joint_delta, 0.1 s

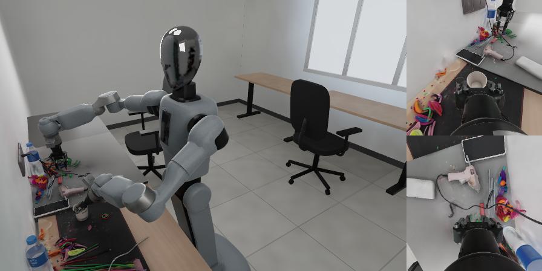R joints 6 27 -54 54 -6 -7 -78, 474 -627 84, -3 -9 -99, 95 -30 0, 35. L joints 5 -78 70 -84 -79 27 -20, 460 -250 44, 33 -63 -70, -88 -47 0, 70. Camera 549 940 927, -52 -74 -42, -82 57 0

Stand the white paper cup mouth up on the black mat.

R474591485357486564546499 L491496515502487489498520
